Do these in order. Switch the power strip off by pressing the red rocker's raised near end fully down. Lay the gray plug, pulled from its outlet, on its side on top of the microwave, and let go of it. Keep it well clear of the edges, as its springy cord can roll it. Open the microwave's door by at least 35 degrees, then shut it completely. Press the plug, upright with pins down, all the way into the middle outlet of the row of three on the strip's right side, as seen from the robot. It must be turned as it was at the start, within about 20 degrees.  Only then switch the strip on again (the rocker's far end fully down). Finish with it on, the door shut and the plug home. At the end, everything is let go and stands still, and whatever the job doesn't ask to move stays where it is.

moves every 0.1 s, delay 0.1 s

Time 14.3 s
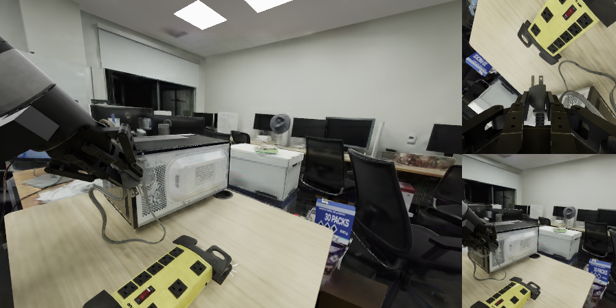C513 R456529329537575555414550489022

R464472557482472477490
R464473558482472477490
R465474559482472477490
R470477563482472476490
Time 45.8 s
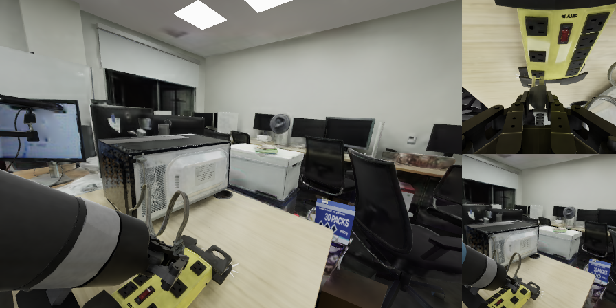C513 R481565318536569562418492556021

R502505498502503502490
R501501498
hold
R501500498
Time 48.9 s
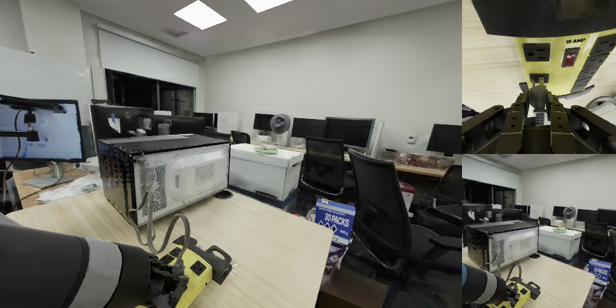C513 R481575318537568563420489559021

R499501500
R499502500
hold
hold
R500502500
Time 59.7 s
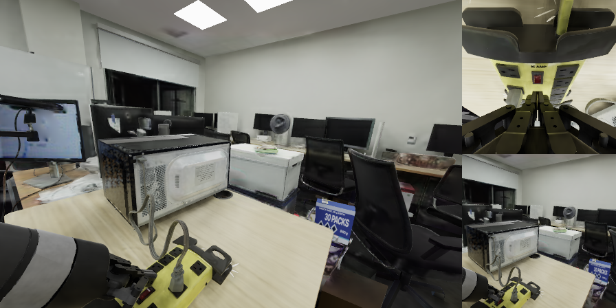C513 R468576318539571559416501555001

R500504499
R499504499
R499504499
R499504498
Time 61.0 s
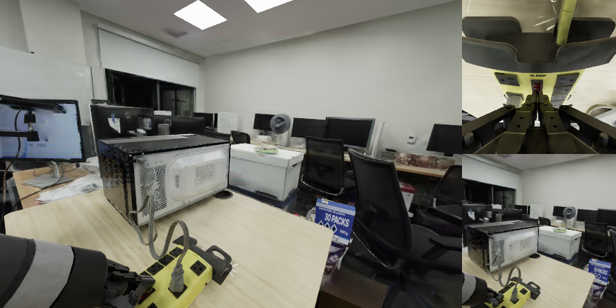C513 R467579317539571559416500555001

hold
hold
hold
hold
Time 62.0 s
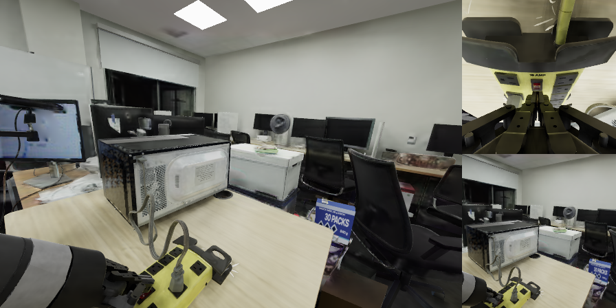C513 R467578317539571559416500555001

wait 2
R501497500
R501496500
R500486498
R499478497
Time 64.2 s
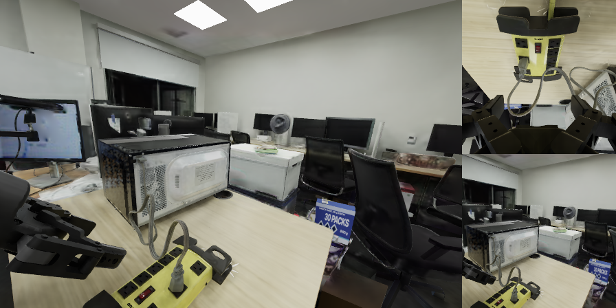C513 R460547306539571559416500555085

hold
hold
hold
hold
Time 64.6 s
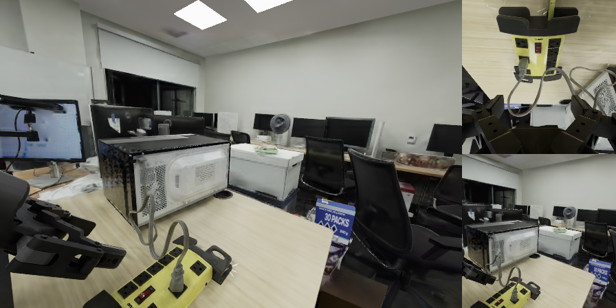C513 R460547305539571559416500555085

hold
hold
hold
hold
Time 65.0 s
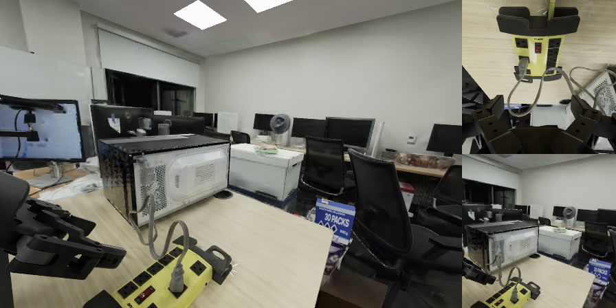C513 R460547305539571559416500555085

done
